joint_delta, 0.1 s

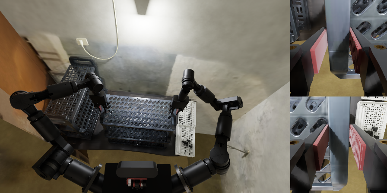R joints -13 45 65 -103 94 129 84, 385 -252 464, 5 0 -100, -10 -100 0, 28. L joints -72 43 58 -104 -144 76 -48, 400 269 452, -7 0 -100, -10 -100 0, 28. Camera -93 -11 1461, 52 -2 -85, 0 -100 3

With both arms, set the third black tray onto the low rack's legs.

R502500499485508499516472 L495495500489500500494495
